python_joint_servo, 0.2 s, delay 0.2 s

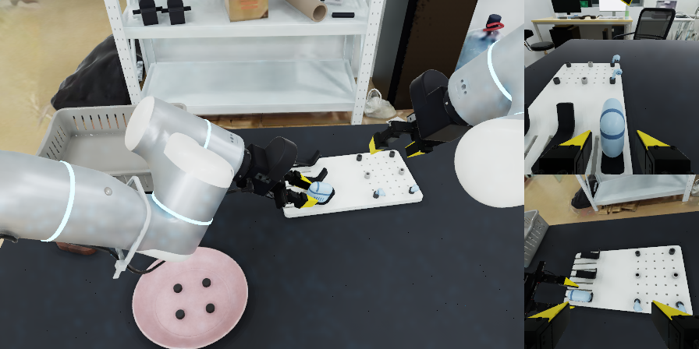R joints 47 -35 -36 118 -16 74 14, 693 -198 171, 40 39 -83, 25 -92 -31, 79. L joints -5 -64 3 94 -36 72 115, 701 -51 45, 12 -80 -59, -99 -14 -1, 42. Camera 81 34 704, 72 1 -70, 0 -100 -1
right.servo_j([0.819, -0.607, -0.630, 2.056, -0.281, 1.288, 0.236])
right.gripper.move(0.079)
left.servo_j([-0.094, -1.119, 0.057, 1.641, -0.633, 1.254, 2.002])
left.gripper.move(0.042)

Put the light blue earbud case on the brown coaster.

right.servo_j([0.886, -0.730, -0.641, 1.928, -0.287, 1.087, 0.349])
right.gripper.move(0.073)
left.servo_j([-0.093, -1.142, 0.056, 1.619, -0.633, 1.252, 2.003])
left.gripper.move(0.000)
